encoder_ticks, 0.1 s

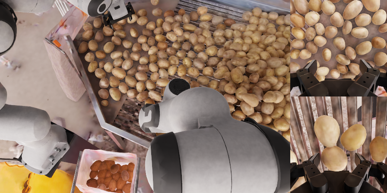R joints 38 6 -9 -161 5 167 74, 326 -139 42, -1 0 -100, -99 11 1, 73. L joints 20 15 -27 -121 11 144 74, 608 239 183, 16 -2 -99, -73 67 -13, 85. Camera 34 -153 995, 32 15 -93, 42 -91 0
2479,2115,1942,213,2107,3944,2895,73,2276,2223,1746,667,2172,3683,2886,85

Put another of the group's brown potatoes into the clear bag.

2479,2138,1946,227,2113,3957,2894,32,2276,2223,1746,667,2172,3683,2886,85
